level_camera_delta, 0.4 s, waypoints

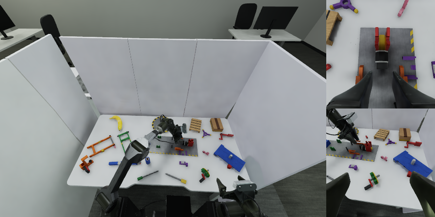R 316 699 181, -9 52 85, 99 0 11, 100. L 130 867 497, 48 87 -5, -8 -1 -100, 31. Camera 944, 0 73 68, 100 0 0

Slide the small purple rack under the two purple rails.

R494501524485501507485 L475498518499484504499
